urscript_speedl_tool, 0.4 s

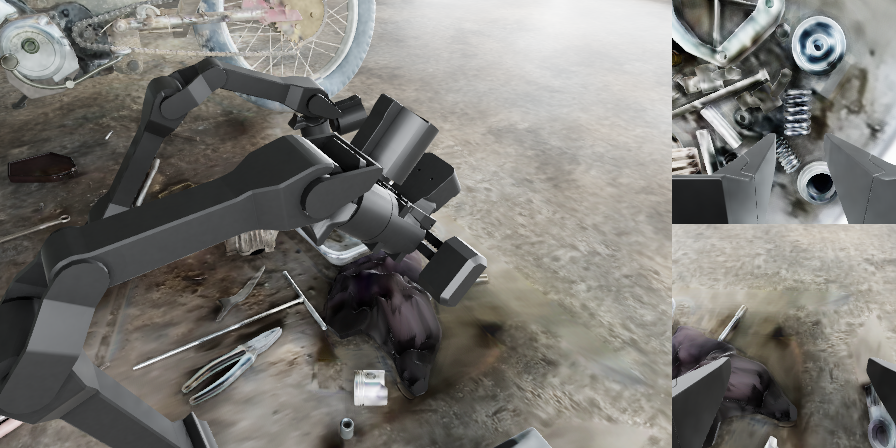R 122 394 462, 63 67 39, 52 1 -85, 86. L -12 620 878, 17 98 -6, -44 2 -90, 30. Camera 673, 0 61 79, 100 0 0

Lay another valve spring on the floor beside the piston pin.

speedl(in_tool([0.000, 0.000, 0.000, 0.00, 0.00, 0.00]), a=5) # right
rq_move(0) # right
speedl(in_tool([-0.004, -0.001, 0.067, -0.01, -0.01, 0.02]), a=5) # left
rq_move(165) # left
